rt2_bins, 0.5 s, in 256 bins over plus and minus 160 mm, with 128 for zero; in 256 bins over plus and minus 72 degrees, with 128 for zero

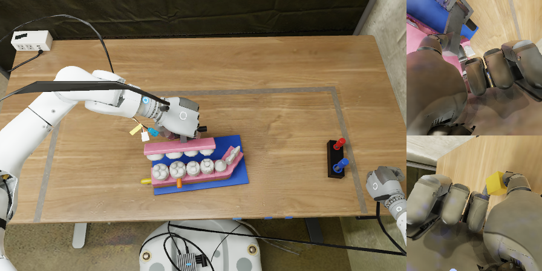R 376 -596 52, 39 -77 -50, -89 -45 0, 21, tips -62 -149 226, -59 -181 227, -31 -146 129, -10 -149 126, 9 -156 117. L 491 34 215, 30 2 -95, 7 -100 0, 15, tips -48 152 215, -48 178 218, -20 149 122, 1 151 118, 20 157 110. Camera 107 0 1036, 42 -2 -91, -6 -100 0

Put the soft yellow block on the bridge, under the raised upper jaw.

0 128 128 128 128 128 128 255 128 128 128 128 128 128 128 128 128 128 128 128 128 128 128 135 128 132 128 140 127 255 128 128 128 128 128 128 128 128 128 128 128 128 128 128 128
